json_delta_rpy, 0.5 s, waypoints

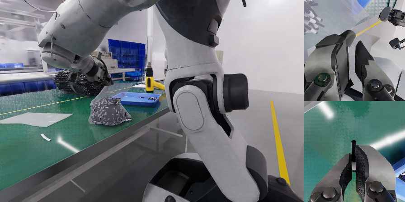R 154 -206 66, 0 0 -100, 51 86 0, 3. L 222 258 182, 24 -83 -50, 13 -49 86, 0. Camera -302 691 273, 55 -79 -26, -82 -57 0

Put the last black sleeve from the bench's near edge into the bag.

{"right": {"position": {"x": 37.3, "y": 134.7, "z": 106.3}, "rotation": {"roll": 0.9, "pitch": 10.4, "yaw": -30.4}, "grip": 0.00}, "left": {"position": {"x": 0.0, "y": 0.0, "z": 0.1}}}
